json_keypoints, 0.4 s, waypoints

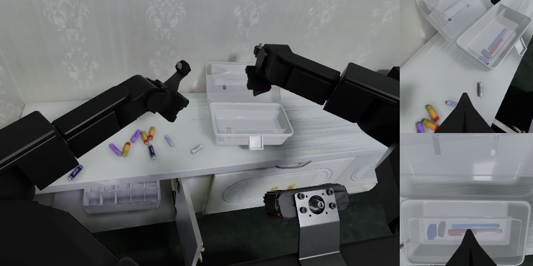R 711 -188 473, 26 -3 -96, -9 -100 1, 0. L 633 65 503, 42 -61 -67, -83 -57 0, 0. Base. Camera 81 193 1022, 64 -23 -73, -21 -97 12
{"right": {"points": [679.7, -183.8, 588.9, 712.2, -177.8, 473.1, 710.4, -197.7, 473.3]}, "left": {"points": [582.4, 138.7, 583.5, 624.7, 59.4, 503.3, 641.2, 70.7, 503.3]}, "base": [0.0, 0.0, 0.000]}

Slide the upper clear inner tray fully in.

{"right": {"points": [736.6, -187.6, 609.1, 786.9, -182.8, 499.8, 785.6, -202.7, 500.2]}, "left": {"points": [582.9, 138.1, 584.1, 624.5, 59.1, 503.3, 641.1, 70.3, 503.4]}, "base": [0.0, 0.0, 0.001]}
